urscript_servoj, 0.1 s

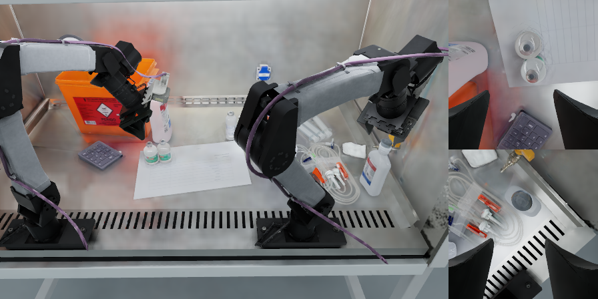R joints -63 54 61 -57 -12 -14, 129 -502 219, 46 -46 -76, -71 -71 0, 58. L joints -28 93 72 -49 24 60, 289 107 129, 8 -51 -86, -99 1 -10, 73. Camera -472 -128 681, 76 0 -64, 0 -100 -1
servoj([-1.0976, 0.9488, 1.0581, -0.9927, -0.2062, -0.2371]) # right
rq_move(85) # right
servoj([-0.4902, 1.6280, 1.2632, -0.8590, 0.4222, 1.0416]) # left
rq_move(41) # left

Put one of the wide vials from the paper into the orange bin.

rq_move(84) # right
servoj([-0.5026, 1.6350, 1.2088, -0.8144, 0.4380, 1.0202]) # left
rq_move(42) # left
